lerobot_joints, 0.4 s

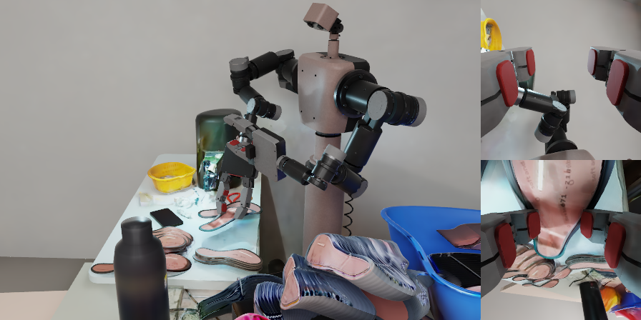R joints -14 111 -9 -68 -122 -67 64, 415 40 65, 31 27 -91, -54 84 7, 55. L joints -103 -105 71 -117 -80 95 -46, 425 81 402, 30 -95 13, 12 17 98, 83. Camera 945 1617 889, -32 -88 -34, -94 34 0
{"right_j1.pos": -14.5, "right_j2.pos": 111.4, "right_j3.pos": -9.0, "right_j4.pos": -68.4, "right_j5.pos": -122.0, "right_j6.pos": -67.2, "right_j7.pos": 64.0, "right_grip.pos": 52, "left_j1.pos": -103.1, "left_j2.pos": -105.5, "left_j3.pos": 71.0, "left_j4.pos": -117.2, "left_j5.pos": -80.3, "left_j6.pos": 94.9, "left_j7.pos": -45.5, "left_grip.pos": 78}

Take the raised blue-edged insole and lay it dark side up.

{"right_j1.pos": -14.5, "right_j2.pos": 111.4, "right_j3.pos": -9.0, "right_j4.pos": -68.4, "right_j5.pos": -122.0, "right_j6.pos": -67.2, "right_j7.pos": 64.0, "right_grip.pos": 52, "left_j1.pos": -103.1, "left_j2.pos": -105.5, "left_j3.pos": 71.0, "left_j4.pos": -117.2, "left_j5.pos": -80.3, "left_j6.pos": 95.0, "left_j7.pos": -45.5, "left_grip.pos": 81}
